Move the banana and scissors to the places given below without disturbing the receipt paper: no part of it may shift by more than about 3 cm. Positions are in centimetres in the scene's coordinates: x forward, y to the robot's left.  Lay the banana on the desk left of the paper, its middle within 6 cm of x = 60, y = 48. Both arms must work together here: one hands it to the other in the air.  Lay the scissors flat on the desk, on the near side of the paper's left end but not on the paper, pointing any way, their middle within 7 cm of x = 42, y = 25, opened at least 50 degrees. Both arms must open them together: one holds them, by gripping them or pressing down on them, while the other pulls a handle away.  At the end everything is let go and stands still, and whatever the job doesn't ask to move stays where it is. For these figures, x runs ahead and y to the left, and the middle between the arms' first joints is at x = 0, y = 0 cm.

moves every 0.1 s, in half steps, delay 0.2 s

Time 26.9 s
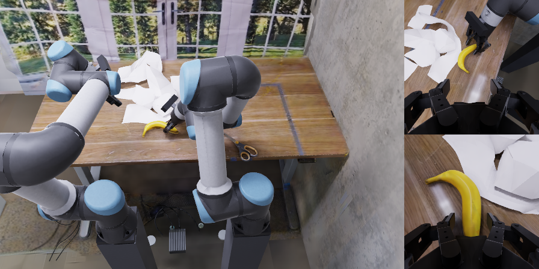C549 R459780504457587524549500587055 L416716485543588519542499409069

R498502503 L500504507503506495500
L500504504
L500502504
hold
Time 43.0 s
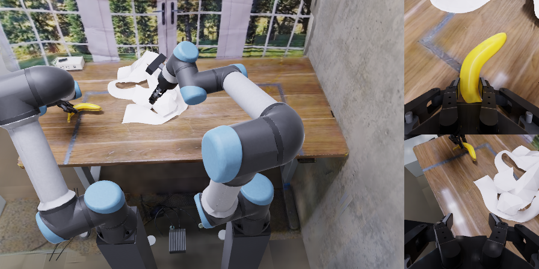C549 R454713484455587522545500589062 L343775529538587532563500422032

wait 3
L503502499
L501506498
L501508498
L500510500
L500512500
L501514498
L501514498
L501516498
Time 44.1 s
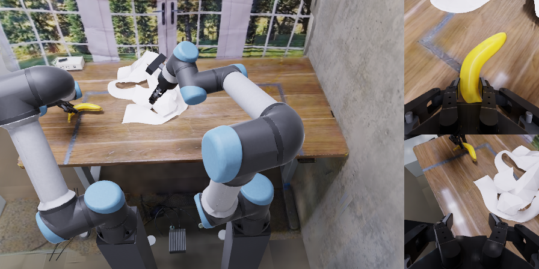C549 R454713484455587522545500589062 L343775529538587532563501422032

L501516498
L501516498
L501516498
L501514498
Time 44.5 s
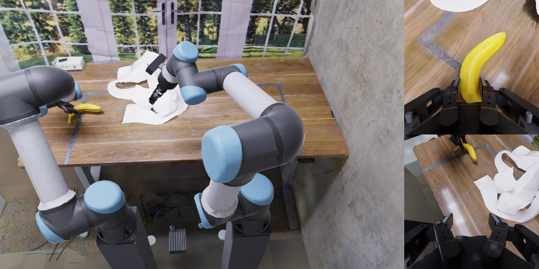C549 R454713484455587522545500589062 L343776529538587532563501422032

L501514498
L501514498
L501516498
L501516498
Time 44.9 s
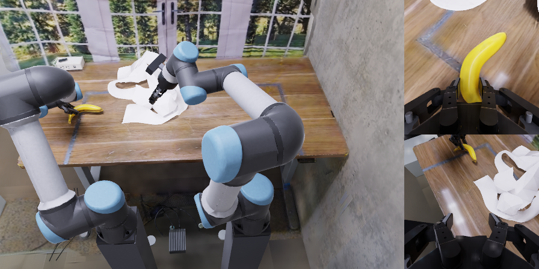C549 R454713484455587522545500589062 L343777529538587532563501422031

L501516498
L501514498
L501512498
L501510498
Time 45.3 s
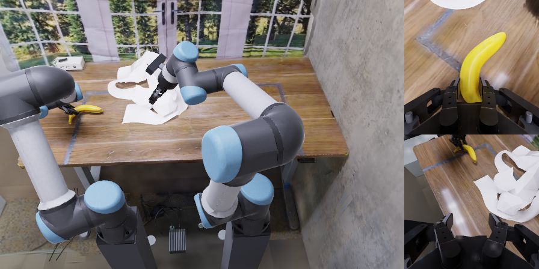C549 R454713484455587522545500589062 L343778529538587532563501422031

L499508497
L499506497
L501504498
hold
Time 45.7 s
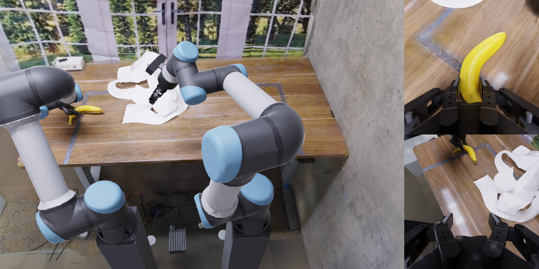C549 R454713484455587522545500589062 L343779529538587532563501422031

hold
hold
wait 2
L500498500500500500530
L500498500500500500530
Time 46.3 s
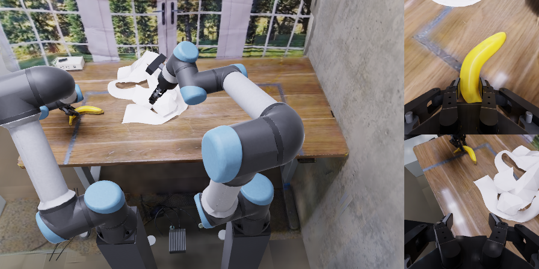C549 R454713484455587522545500589062 L343780529538587531563500423031

L500498500500500500530
L500498500500500500530
L500498500500500500523
L500498500500500500508
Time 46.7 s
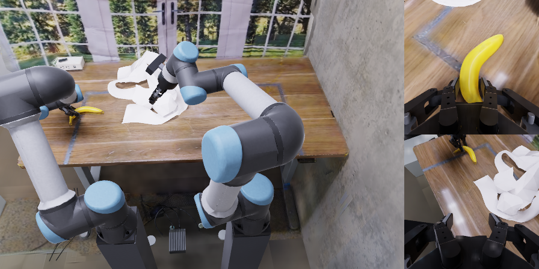C549 R454713484455587522545500589062 L343780529538587531563500423054

hold
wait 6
L489474491
L478452482
L471426471500500500495
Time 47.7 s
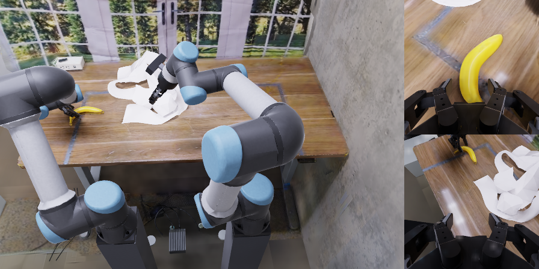C549 R454713484455587522545500589062 L343779529538587531563500423061

L466406463501500498495
L478392454501500498479
L489384447501500498479
L499380443500500500467
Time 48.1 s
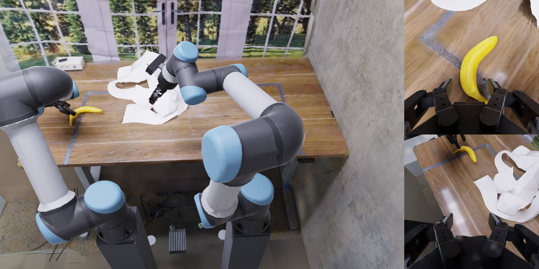C549 R454713484455587522545500589062 L340771525539587531563500423057

L508380440500500500467
L508410451500500500481
L506440466500500500483
L503466479
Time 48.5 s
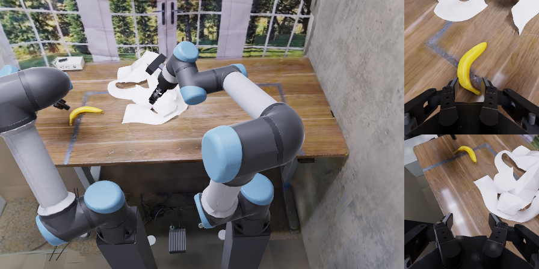C549 R454713484455587522545500589062 L340756519539587531563500423026

L500484488
L500494493
L500498496
hold
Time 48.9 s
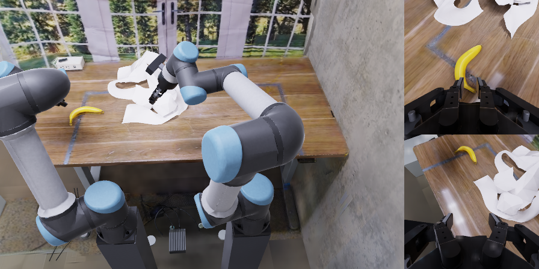C549 R454713484455587522545500589062 L341752517539587532563500423023

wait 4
R514510508499502497500
R556536531501504491500
R621576558501510482500
R699622584500514469500
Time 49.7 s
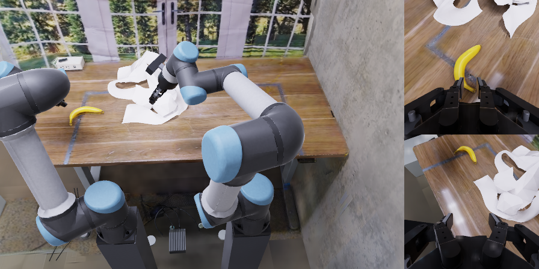C549 R455714484456587523545500589062 L341752516539587531563500423023

R679608571500512472500
R736638568495516465500
R681606545495512474500
R739636533490514466500
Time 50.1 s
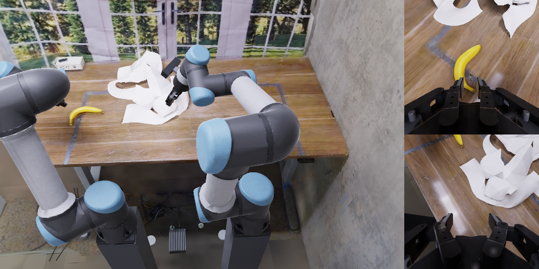C549 R475726493467591525550494587062 L341752516539587531563500423023

R685604517491510476500
R741634497483512469500
R687602490487508476500
R732626461480510472500
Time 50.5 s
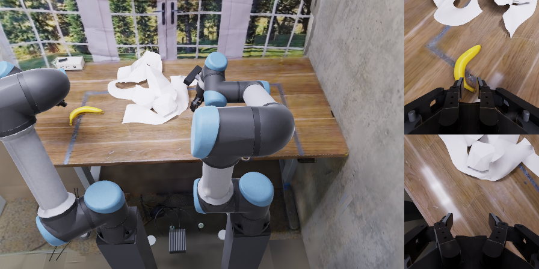C549 R500740497479595523553491584062 L341752516539587532563500423023

R678596464484508479500
R710616432477508477500
R719624405471508478500
R676600416475506483500
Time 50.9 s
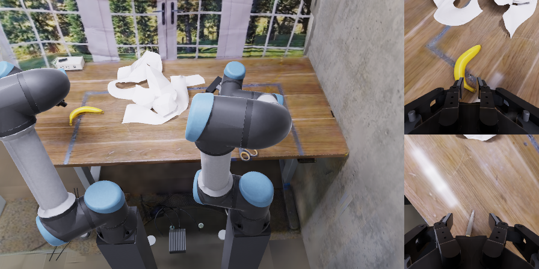C549 R525754494490598517555491583062 L341752516539587532563500423023

R668598397473506486500
R640584397476504490500
R611568410479504492500
R577548434484502495500
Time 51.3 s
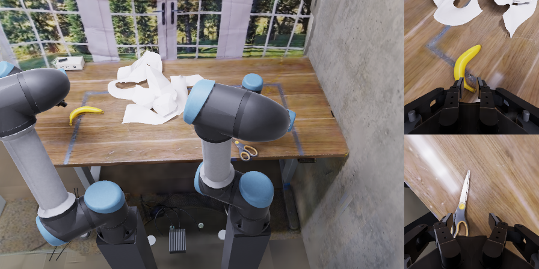C549 R548766483498600507557496582062 L341752516539587531563500423023

R545530459490502497500
R523516477
R512508488
R506504494
